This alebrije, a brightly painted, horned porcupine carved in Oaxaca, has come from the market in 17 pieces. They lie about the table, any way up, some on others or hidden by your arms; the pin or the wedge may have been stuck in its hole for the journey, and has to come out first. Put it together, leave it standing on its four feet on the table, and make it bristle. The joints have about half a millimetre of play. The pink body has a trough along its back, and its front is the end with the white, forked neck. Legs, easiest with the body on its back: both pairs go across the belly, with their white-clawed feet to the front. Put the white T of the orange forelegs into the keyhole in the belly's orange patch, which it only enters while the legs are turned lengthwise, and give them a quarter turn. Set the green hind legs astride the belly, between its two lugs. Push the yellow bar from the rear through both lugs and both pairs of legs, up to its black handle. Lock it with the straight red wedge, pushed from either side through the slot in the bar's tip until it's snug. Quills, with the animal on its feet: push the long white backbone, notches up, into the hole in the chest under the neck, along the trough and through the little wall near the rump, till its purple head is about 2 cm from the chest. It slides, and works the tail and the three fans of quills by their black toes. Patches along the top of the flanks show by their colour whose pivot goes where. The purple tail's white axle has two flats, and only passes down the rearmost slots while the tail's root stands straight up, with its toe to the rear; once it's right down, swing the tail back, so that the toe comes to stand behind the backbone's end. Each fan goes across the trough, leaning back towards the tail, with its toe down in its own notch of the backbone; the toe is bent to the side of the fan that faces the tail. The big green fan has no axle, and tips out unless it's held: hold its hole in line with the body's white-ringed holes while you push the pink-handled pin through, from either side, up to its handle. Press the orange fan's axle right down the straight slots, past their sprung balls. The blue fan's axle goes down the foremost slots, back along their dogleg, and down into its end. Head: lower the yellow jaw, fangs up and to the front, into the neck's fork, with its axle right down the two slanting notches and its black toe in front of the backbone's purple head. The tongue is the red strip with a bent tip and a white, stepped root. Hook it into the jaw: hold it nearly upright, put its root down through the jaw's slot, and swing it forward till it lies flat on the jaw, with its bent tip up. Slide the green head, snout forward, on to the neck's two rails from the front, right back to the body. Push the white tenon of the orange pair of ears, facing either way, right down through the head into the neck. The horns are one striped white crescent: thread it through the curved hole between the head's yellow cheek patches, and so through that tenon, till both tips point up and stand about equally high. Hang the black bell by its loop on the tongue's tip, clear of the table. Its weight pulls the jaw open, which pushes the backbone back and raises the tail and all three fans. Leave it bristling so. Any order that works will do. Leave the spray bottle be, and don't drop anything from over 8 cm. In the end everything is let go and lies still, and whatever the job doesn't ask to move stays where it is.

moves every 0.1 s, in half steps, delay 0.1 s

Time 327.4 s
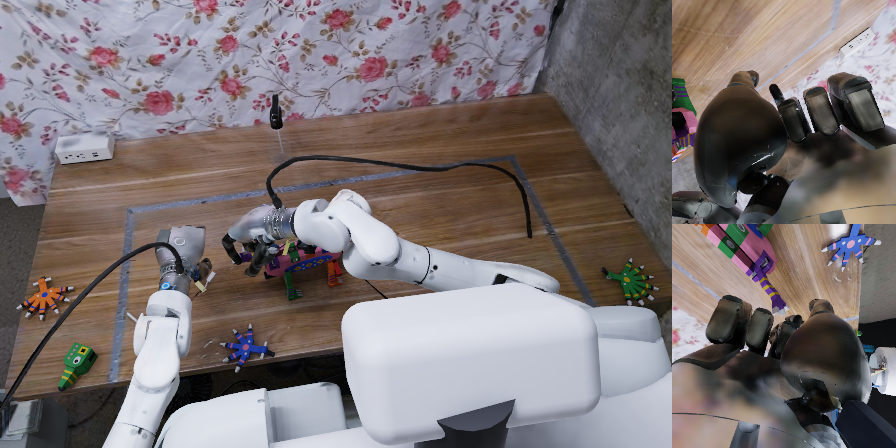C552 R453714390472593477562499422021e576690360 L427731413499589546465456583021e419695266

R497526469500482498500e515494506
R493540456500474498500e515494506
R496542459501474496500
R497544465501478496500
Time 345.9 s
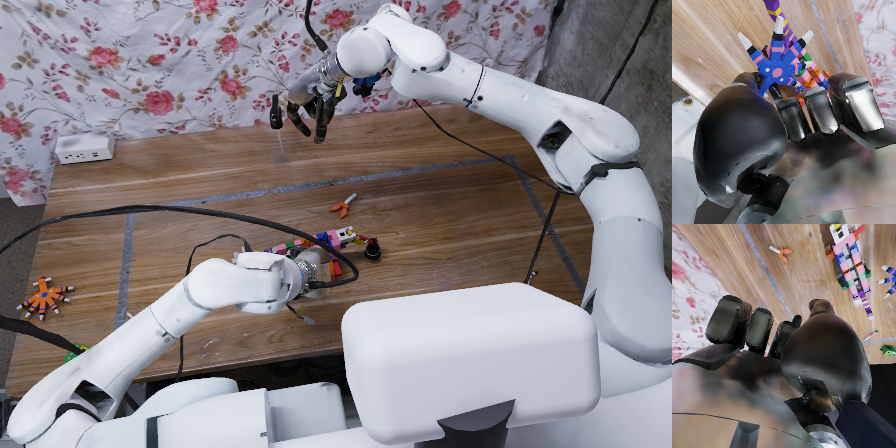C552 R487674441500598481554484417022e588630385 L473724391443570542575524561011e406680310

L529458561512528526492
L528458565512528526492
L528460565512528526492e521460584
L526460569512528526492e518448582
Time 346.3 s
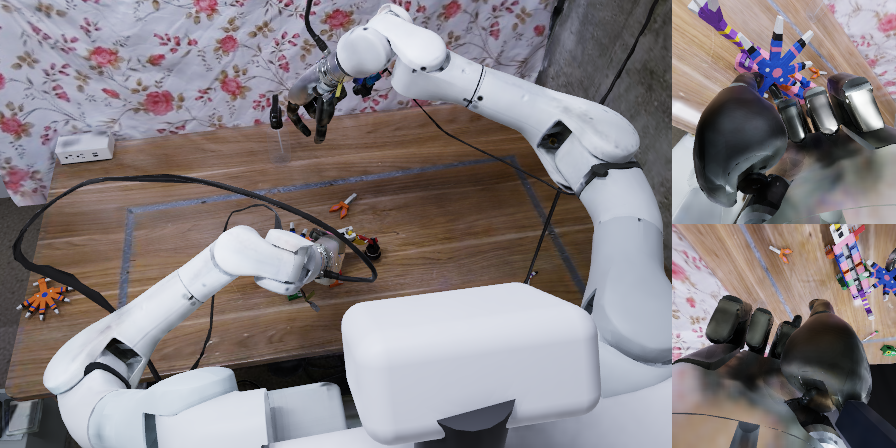C552 R487674441500598481554484417022e588630385 L477719402440556557580536548011e412679325

L521460570512528526492
L521460574512526526492
L523468570510526526492e528448567
L524472566508526526492e523442560
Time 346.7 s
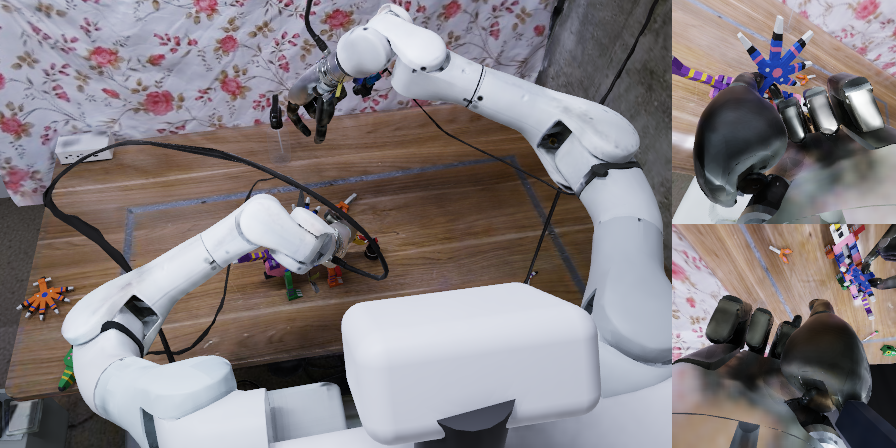C552 R487674441500598481554484417022e588630385 L480714415442540571579549537011e417671339

L513472547507518517492
L512476540506512511492
L513486534504512511492e508460528
L511490532502512510492e504452527
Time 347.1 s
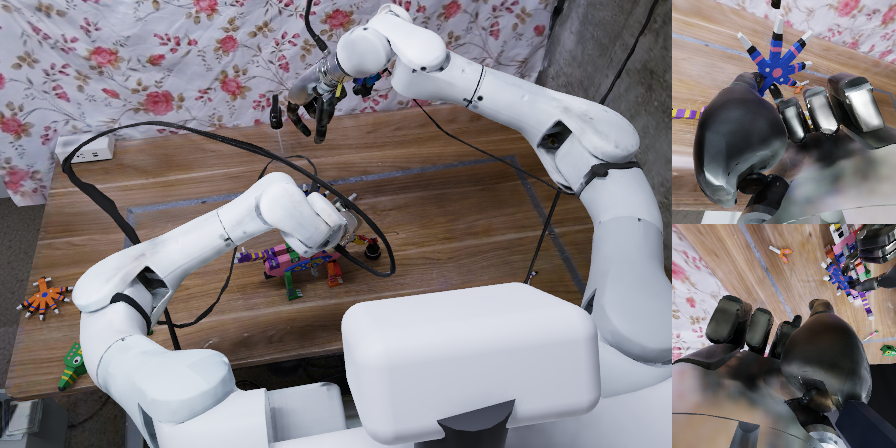C552 R487674441500598481554484417022e588630385 L483712424447530579576557530011e420664346

L508484530503510509492
L504482527505506507492
L508490513501506504492
L509496509500506502492e496456514
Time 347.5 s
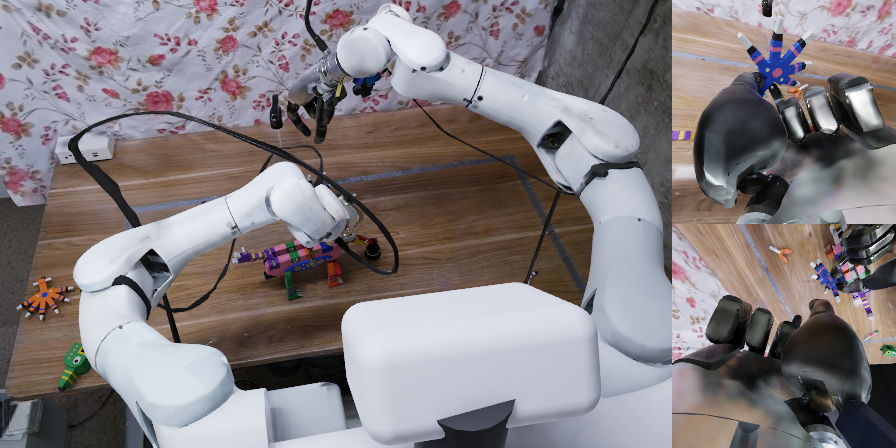C552 R487674441500598481554484417022e588630385 L483710430449525582574562527011e421658350

L506494511502506502492e494448515
L497486520505504505492
L499484520503504505492
L504494511e502464512
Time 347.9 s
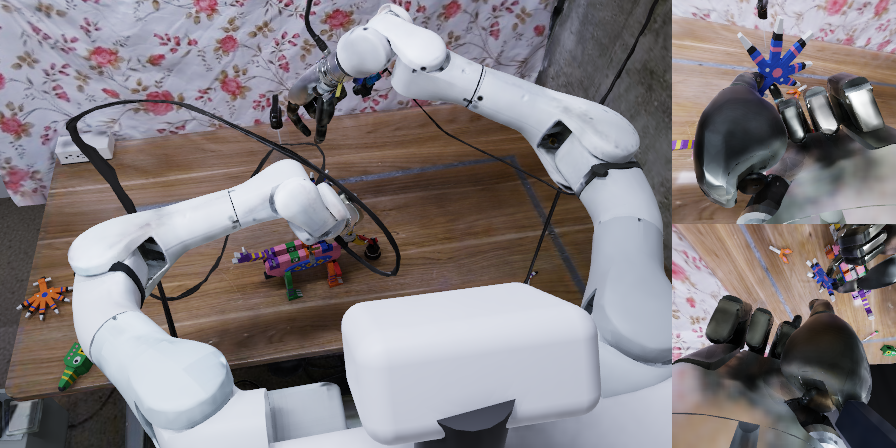C552 R487674441500598481554484417022e588630385 L483710432451523584573563525011e421652352

L507494505e500470510
L503488505
L504490503
L506496499
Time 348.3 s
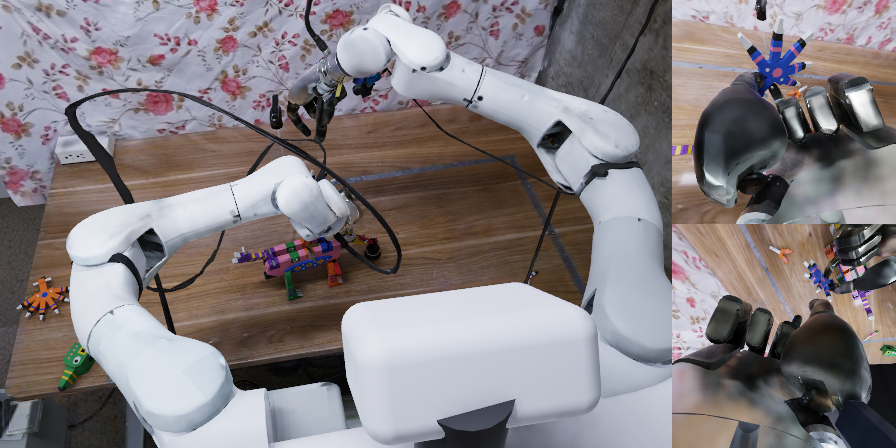C552 R487674441500598481554484417022e588630385 L483710434452523584573564524011e421648353

L506496499
L506496499
L506496499
L506498499
L504498499
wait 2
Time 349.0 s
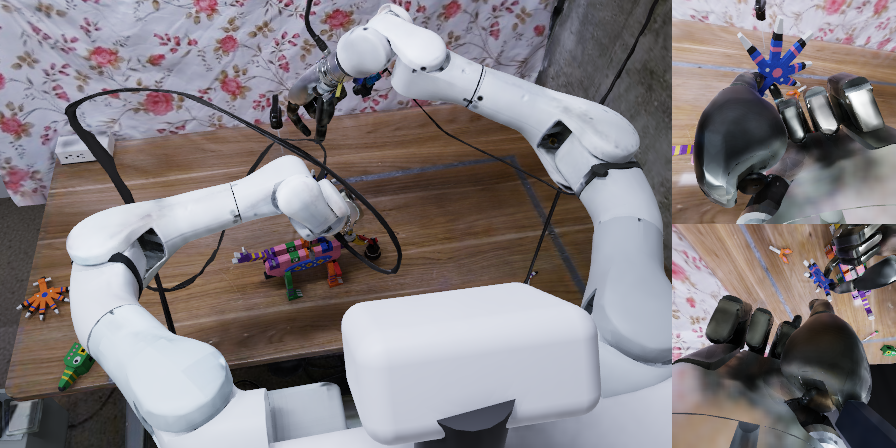C552 R487674441500598481554484417022e588630385 L484710433452523585573564524011e421648353

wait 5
R500510498
R499522496
R500550490
R502572486500498500500
R502576484
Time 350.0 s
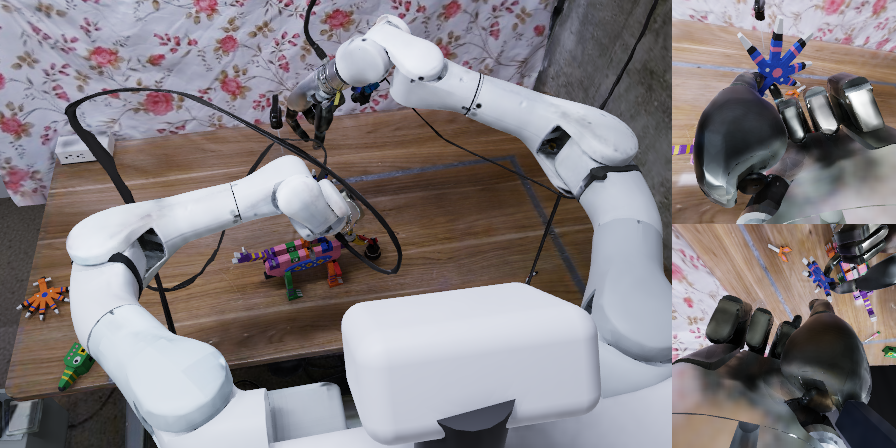C552 R486679440499598483554486417022e588633384 L484710433452523585573564524011e421648353

R502566484
R502552488
R503532492
R503528494
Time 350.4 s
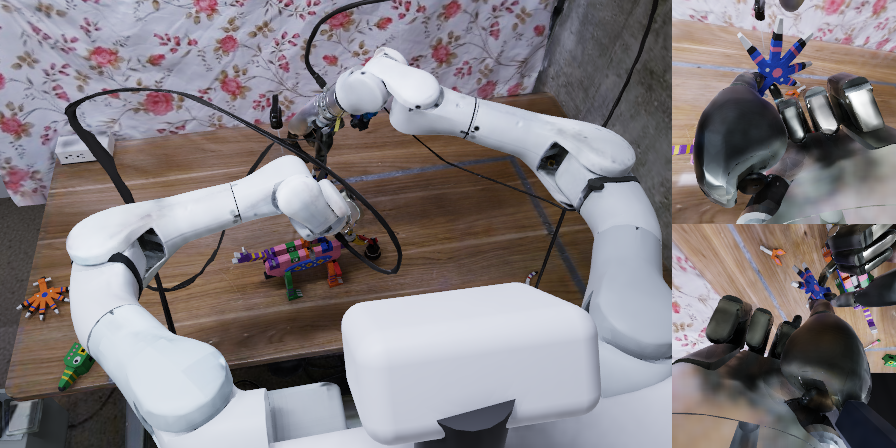C552 R486691438500598482555485418022e590638384 L484710433452523585573564524011e421648353

R503526496
R503528494
R503524494
R503516496
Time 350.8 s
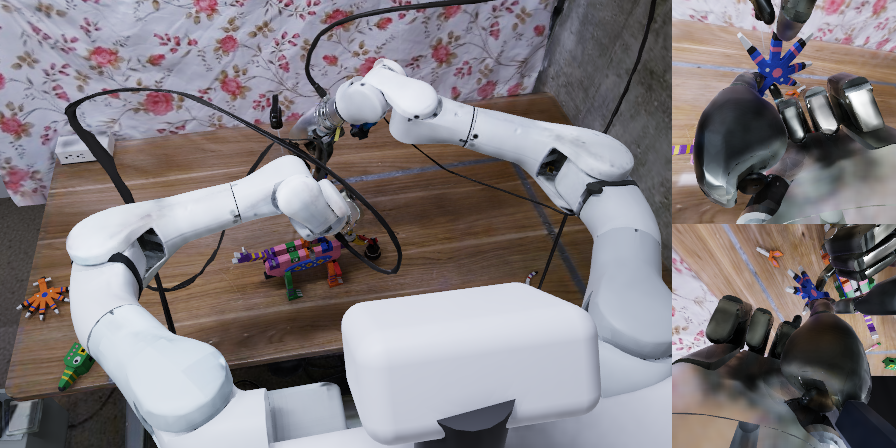C552 R486695437500598482555485418022e590641384 L484710433452523585573564524011e421648353

R503516496
R503516496
R503518496
R502514498
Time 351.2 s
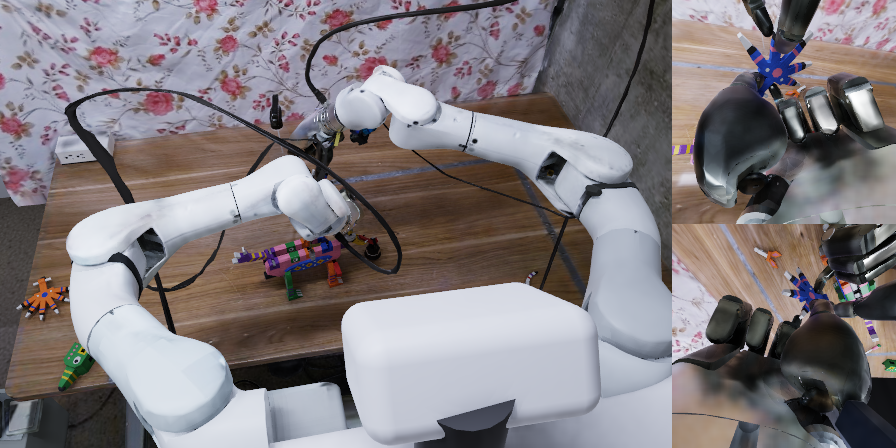C552 R486697437500598482555485418022e591642383 L484710433452523585573564524011e421648353

R502510498
R502506498500498500477
R502504498500498500477
R504504501
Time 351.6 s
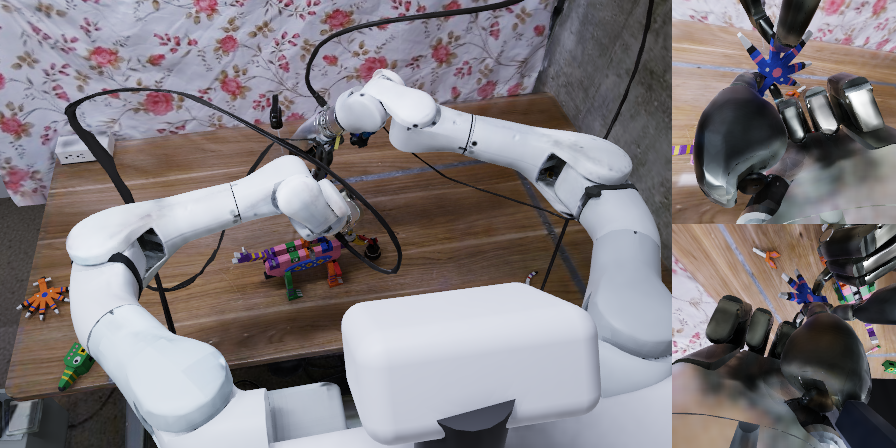C552 R486699436500598482556485418004e591642383 L484710433452523585573564524011e421648353

R504504501
R504502501
R504502501
R504504501
R504504501
R504502501
R504502501
R504504501
R504504501
R504502501
R504502501
R504504501
R504504501
R504502501
R504502501
R504502501
R504502501
R504502501
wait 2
L500500500502500502531
L500500500502500502531
L500500500500500500520
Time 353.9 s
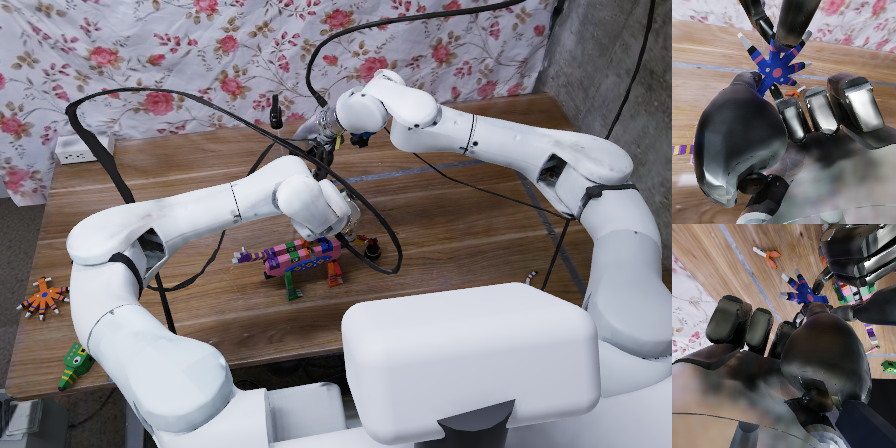C552 R486699437500598482556486418004e591643383 L484710434452523585573564524024e421648353

hold
R496500497
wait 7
R496500510
R495500521
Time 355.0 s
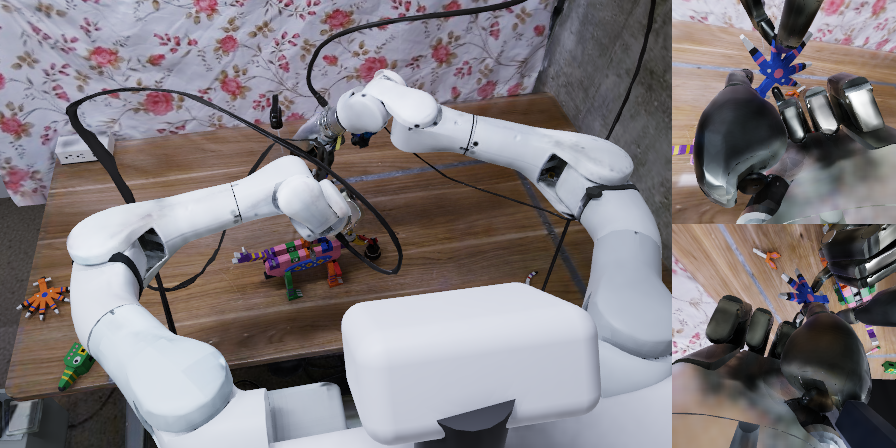C552 R486699437500598482556485418003e591643383 L484710433452523585573564524035e421648353

R493500545
R490498563
R489496573
R491496569
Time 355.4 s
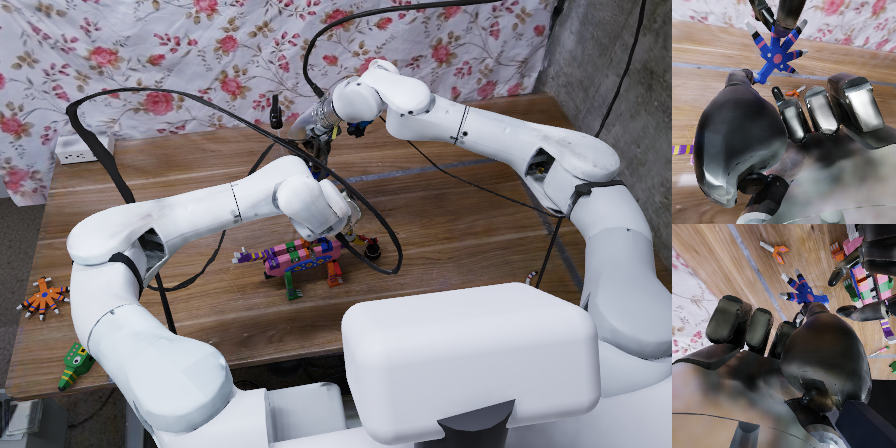C552 R484700446500598482556485419003e585642384 L484710433452523585573564524035e421648353

R494496552
R496496542
R494498538
R495496534
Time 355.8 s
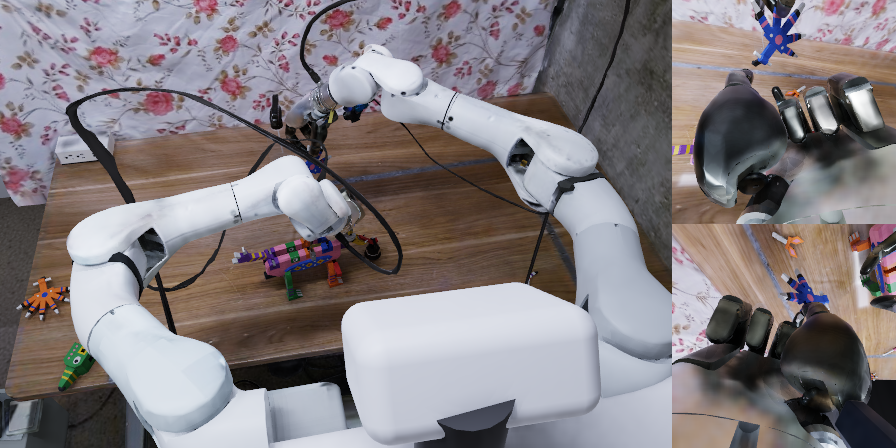C552 R483700455500598482556485418003e578640385 L484710433452523585573564524035e421648353

R498496526
R497496522
R498498516
R498498516
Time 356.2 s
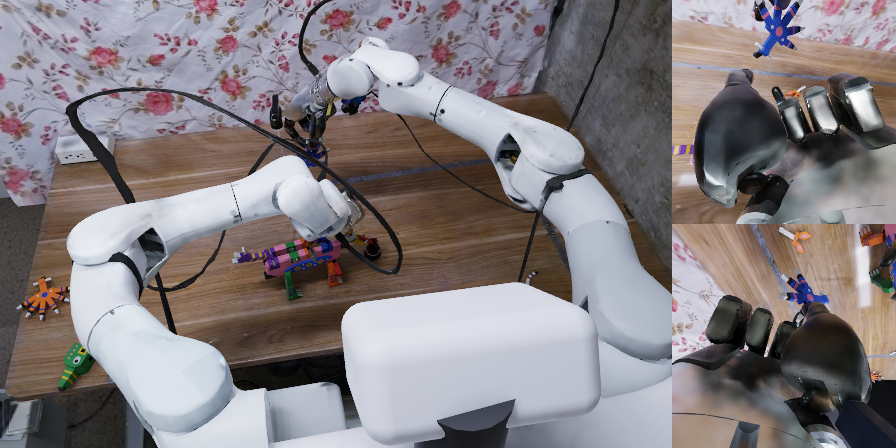C552 R482700460500598482556485418003e573639385 L484710433452523585573564524035e421648353

R498498516
R498496516
R498496514
R498496510
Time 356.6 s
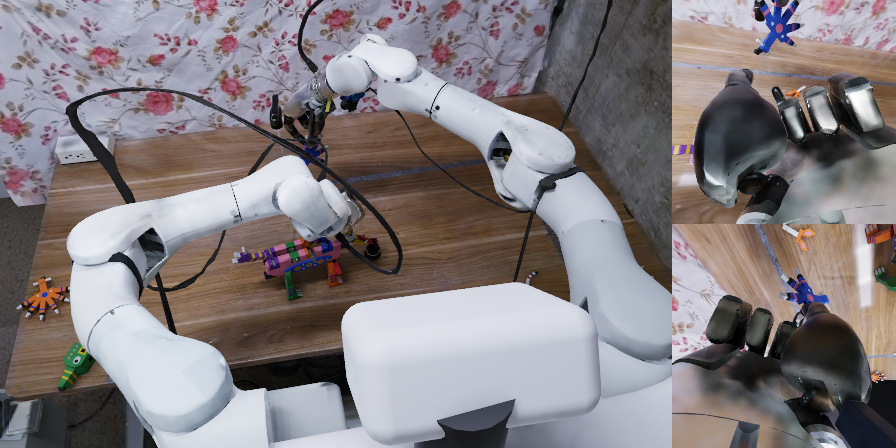C552 R481700463500598482556485418003e569638385 L484710433452523585573564524035e421648353

R499496504
R500496502
hold
hold
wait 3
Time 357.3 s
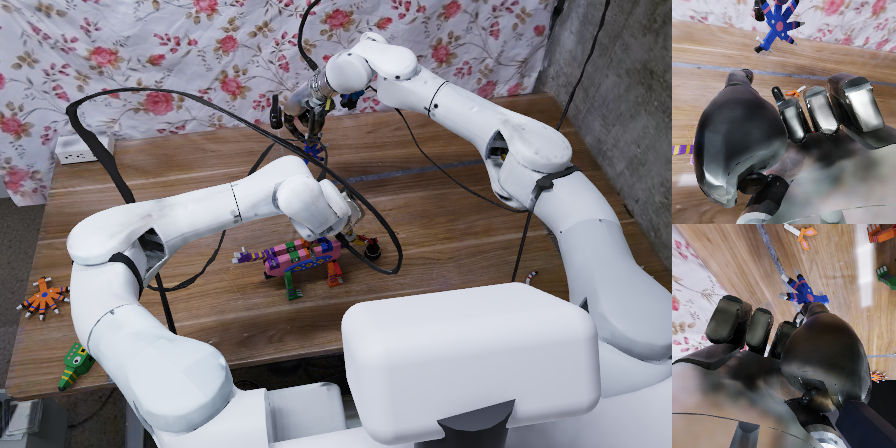C552 R481700463500598482556485418003e568638385 L484710433452523585573564524035e421648353

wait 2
R498496502502498500500e504502501
R491484507509492507500e516508500
R482466513520482517500e538516502
R481446517529472525500e557524501
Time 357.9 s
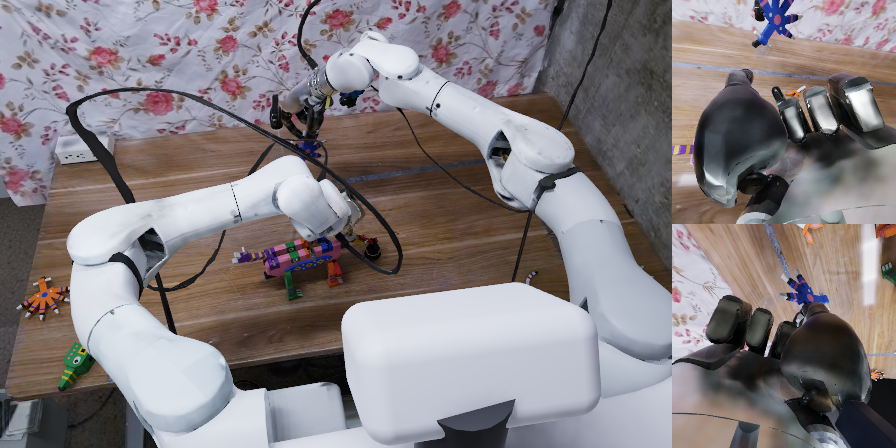C552 R480697465497599487560492420003e571639385 L484710433452523585573564524035e421648353

R486422514538466530500e571530497
R495396503545462533500e586536491
R514378486552458532500e598538483
R536370463556454529500e605536474
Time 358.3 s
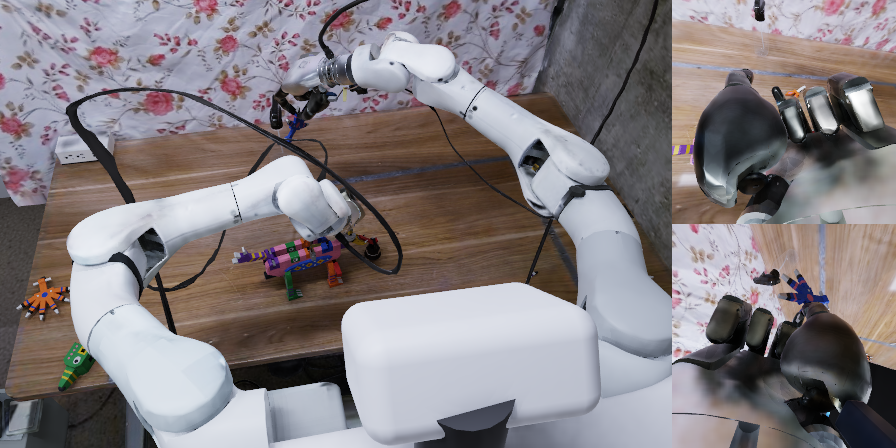C552 R477680467477596513577526441003e585644384 L484710433452523585573564524035e421648353

R562376441559454521500e611532465
R584396418561454511500e612528455
R599426398559454499500e608522446
R610462390552458488500e600512441
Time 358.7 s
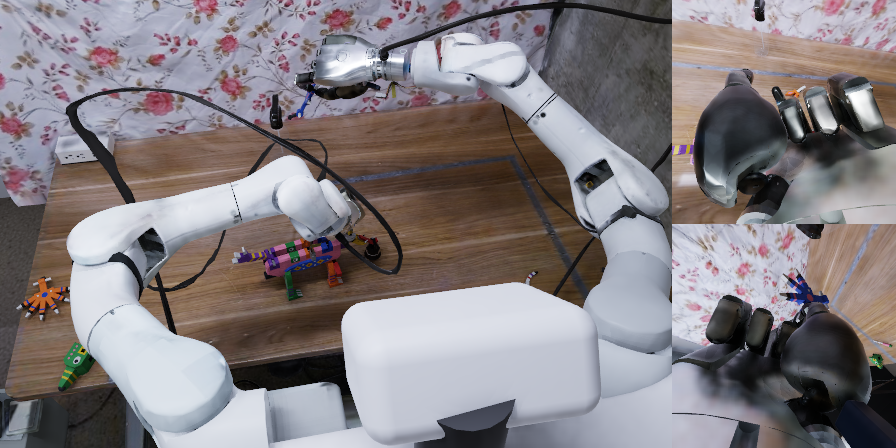C552 R490658453457581540585552488003e606649376 L484710433452523585573564524036e421648353

R614492390544464478500e591504437
R613518398537468471500e578498439
R605530409529474468500e565492445
R592534429521482469500e552490451
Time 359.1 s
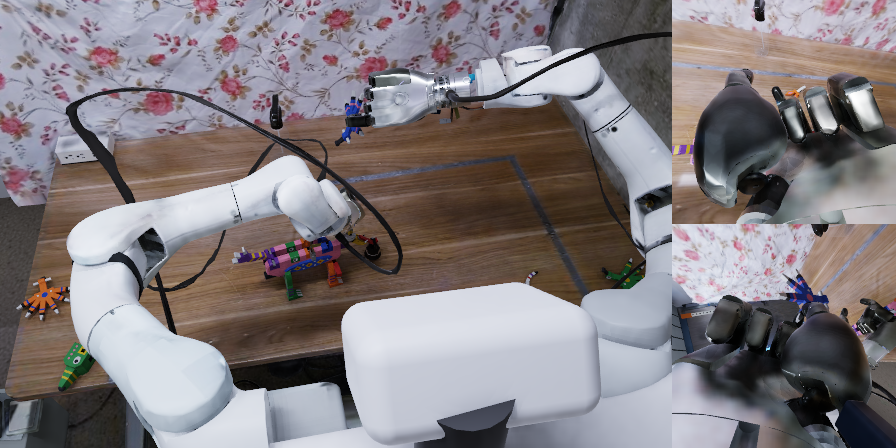C552 R512658431457575551590535525003e623650365 L484710433452523585573564524036e421648353

R571528448514488476500e536490463
R545518471508494485500e522494477
R520506489503498494500e510498489
R506500499
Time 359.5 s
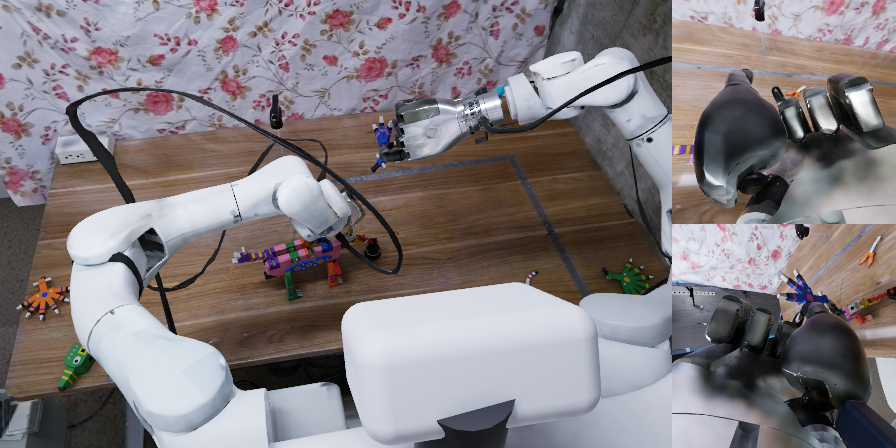C552 R524663422464576554592520534003e630649359 L484710433452523585573564524036e421648353

hold
hold
hold
R502510502
R502518502
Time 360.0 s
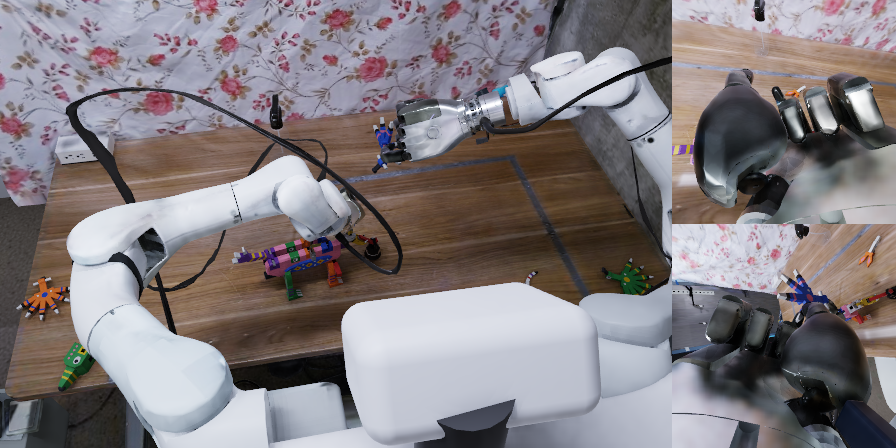C552 R524663422464576554592519535003e630649358 L484710433452523585573564524036e421648353

R500540500
R500554500e518504476
R501568496e518506473
R501574496
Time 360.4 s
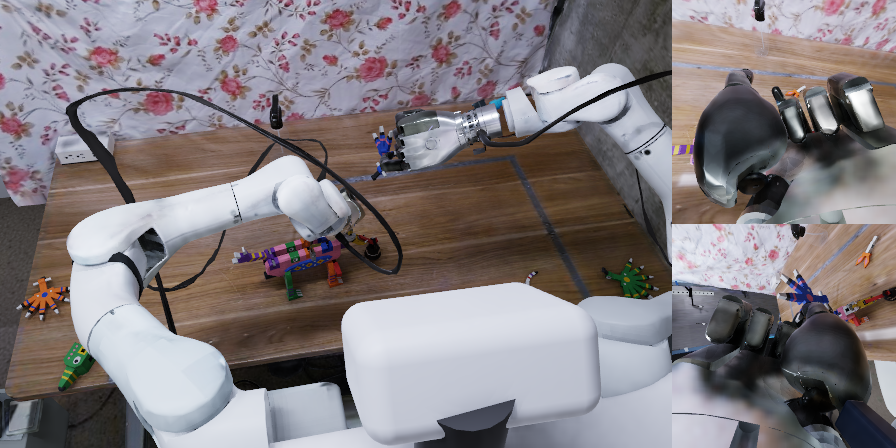C552 R524671423463575555592520534003e632651355 L484710433452523585573564524036e421648353

R499578494
R499576496
R499576496
R499574494
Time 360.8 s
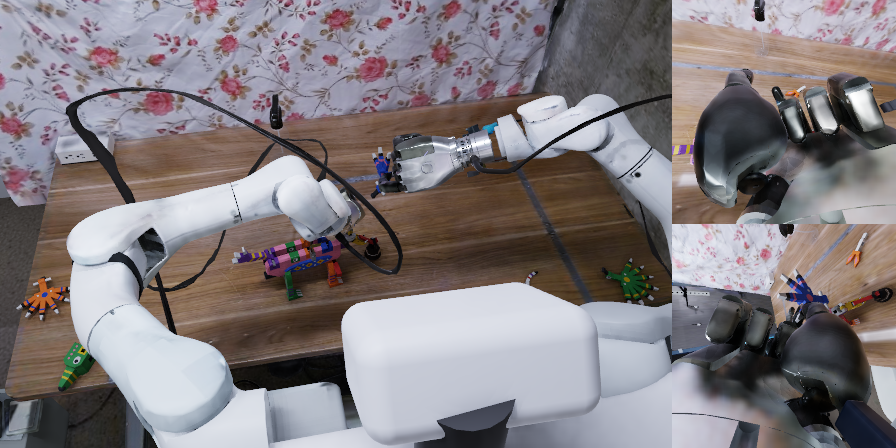C552 R524685423464575555592519534003e634654351 L484710433452523585573564524036e421648353

R495572493
R493568493
R475550490
R457534487e478538511
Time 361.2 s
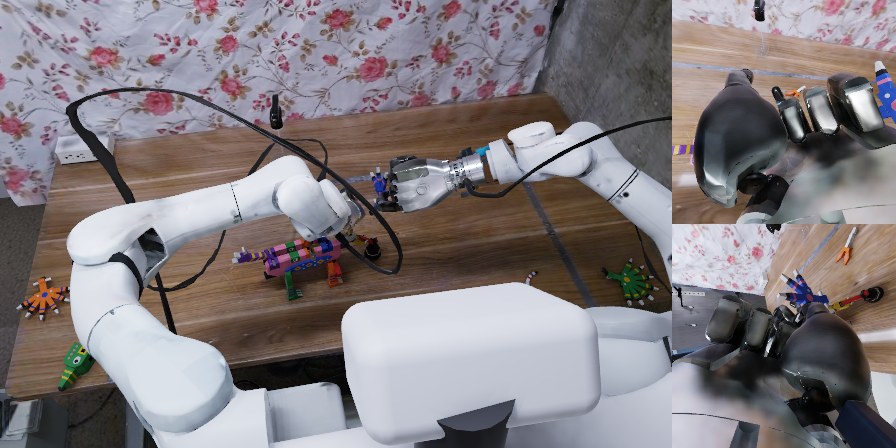C552 R524698423464576555592519534003e634659349 L484710433452523585573564524036e421648353

R439514487e469540519
R459504490
R481496493
R487494490 L508498499
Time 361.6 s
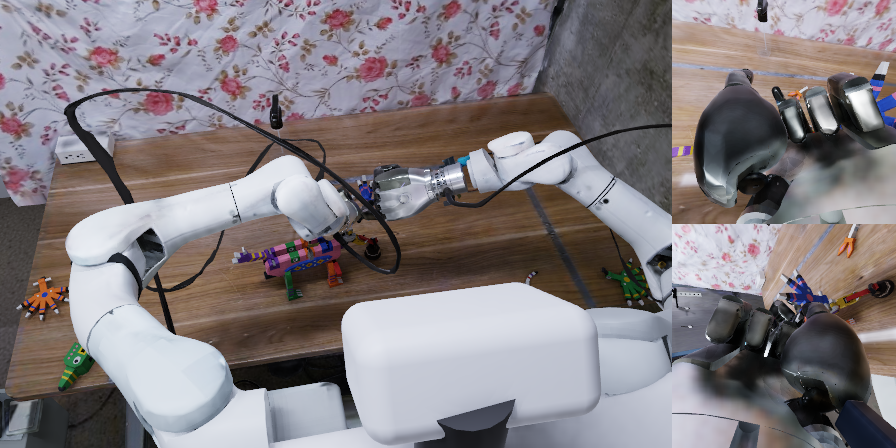C552 R517701422466576555593518533003e630664352 L483710434451522584572565525036e421648353

R487494490 L508498499
R487494490 L508498499
R487494490 L508498499
R487494490 L508498499
R487494490 L508498499
R487494490 L503498496
R487494490 L497496493
R489496492 L485494490499496494484
R494498497 L477494490497492491484e474478486
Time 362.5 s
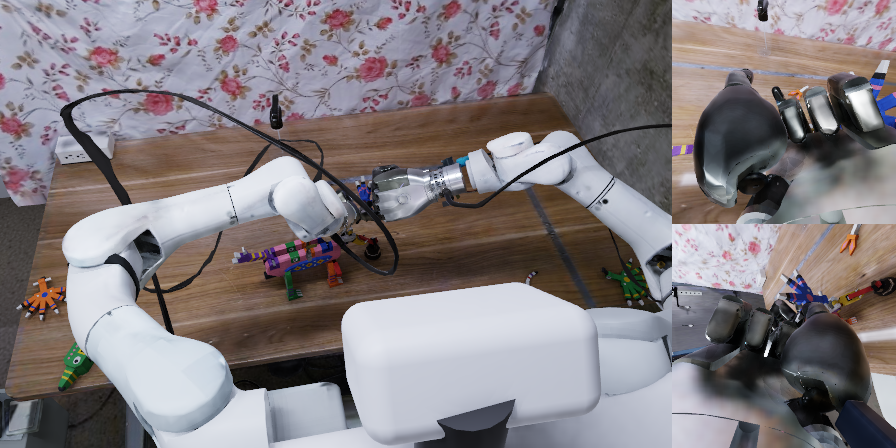C552 R516701421464576554592519534003e630664352 L482710433451523584573564524033e420648352

L480498501497484483495e481480489
R502504502 L484498512497478479500
R502502502 L487500518495474477500
R504502503 L492506515493474477500
